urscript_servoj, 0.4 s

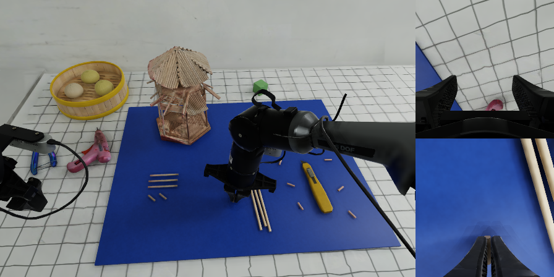R joints 40 122 -88 3 58 57, 310 -8 23, -1 7 -100, -27 -96 -6, 3. L joints 23 87 -58 -8 60 46, 269 396 107, 11 -5 -99, 31 95 -2, 70. Camera 27 60 535, 66 -2 -75, -3 -100 0
servoj([0.7033, 2.1287, -1.5426, 0.0542, 1.0056, 0.9938]) # right
rq_move(248) # right
servoj([0.4055, 1.5201, -1.0114, -0.1353, 1.0528, 0.8092]) # left
rq_move(77) # left

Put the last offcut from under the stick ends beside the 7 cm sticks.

servoj([0.7051, 2.0871, -1.5845, 0.0500, 1.0841, 1.0037]) # right
rq_move(255) # right
